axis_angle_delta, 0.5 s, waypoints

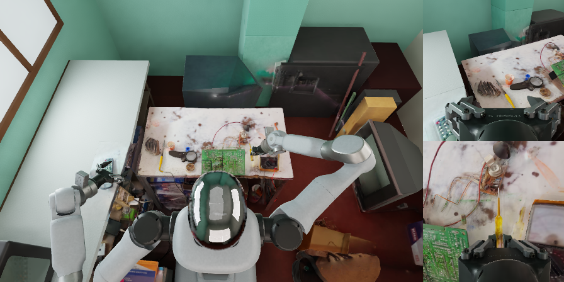R 481 -201 66, 21 26 -94, 9 -96 -25, 13. L 306 456 273, 76 -32 -57, -41 -91 -2, 102. Camera -138 6 1298, 50 2 -87, 3 -100 -1

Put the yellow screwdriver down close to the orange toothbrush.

right position: 5.2 -4.9 9.4; rotation: -0.85 -0.44 0.29 4.4; gripper: 0.0
